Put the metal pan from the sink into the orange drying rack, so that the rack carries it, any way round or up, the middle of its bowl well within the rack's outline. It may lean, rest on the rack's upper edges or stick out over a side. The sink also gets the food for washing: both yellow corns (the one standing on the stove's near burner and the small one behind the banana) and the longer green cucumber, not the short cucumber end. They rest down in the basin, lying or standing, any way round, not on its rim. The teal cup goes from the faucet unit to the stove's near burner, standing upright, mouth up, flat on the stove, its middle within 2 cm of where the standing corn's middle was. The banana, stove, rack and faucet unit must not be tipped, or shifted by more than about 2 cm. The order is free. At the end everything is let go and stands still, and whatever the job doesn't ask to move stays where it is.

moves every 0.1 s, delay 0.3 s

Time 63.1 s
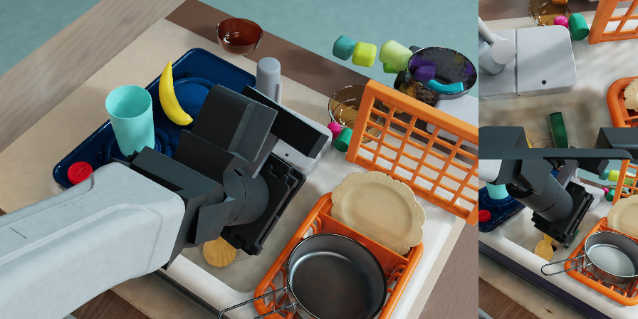C554 R504641326543578546574499433024

R483438488489493508521
R478450482486493509531
R476459481485493510517
R477474482485494510520
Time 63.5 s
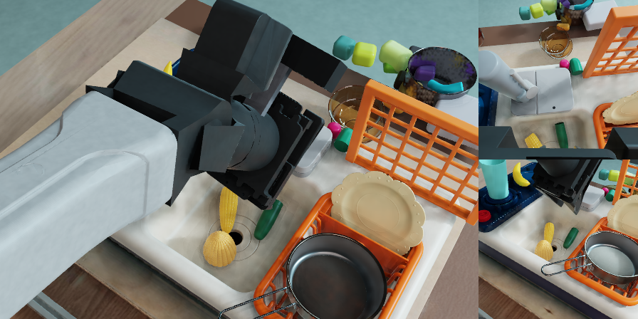C554 R506616330541577549576500435048

R481483483487495509505
R485494485489496507505
R489499489492497505500
R492502493494497504500
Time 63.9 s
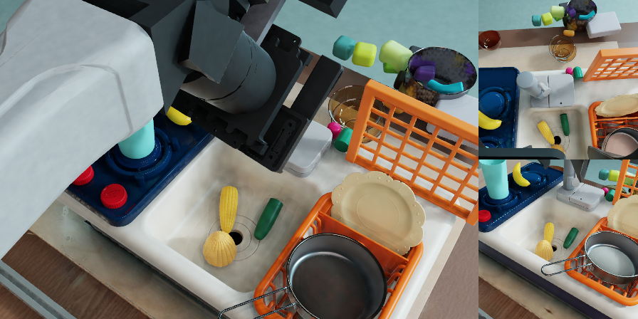C554 R502602328535583544579500438075

R495500497496497502500
R497499499497497502500
R498498500498497501500
R499498501
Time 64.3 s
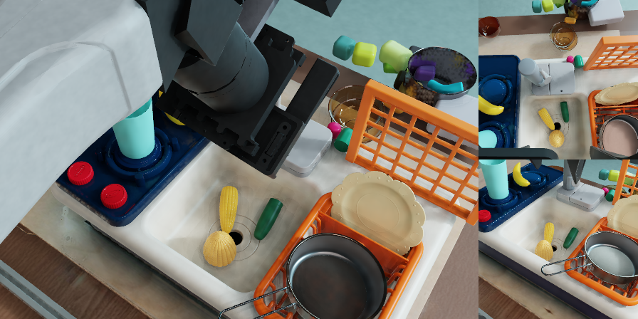C554 R499602325532586540579499439073

R499498500
hold
hold
hold
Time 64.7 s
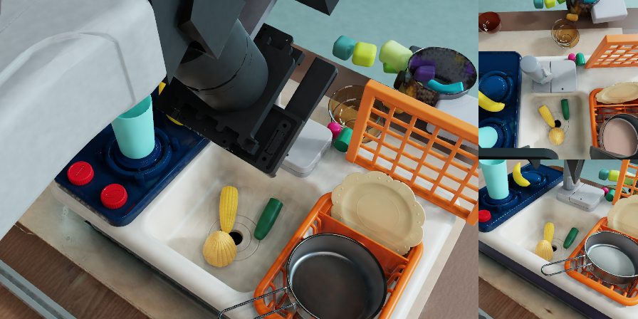C554 R499602325530587539580499441073

hold
hold
hold
hold
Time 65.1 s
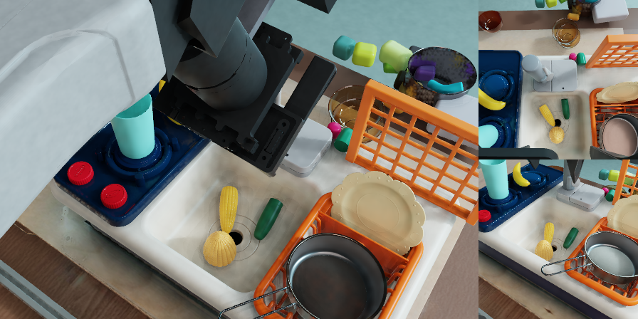C554 R499602325530587539581499441073

hold
hold
hold
hold
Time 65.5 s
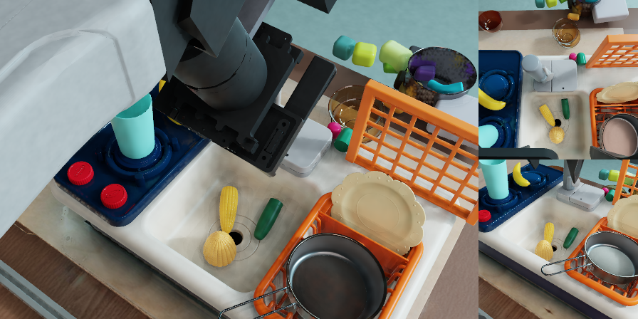C554 R499602325529587539581499441073

hold
hold
hold
hold
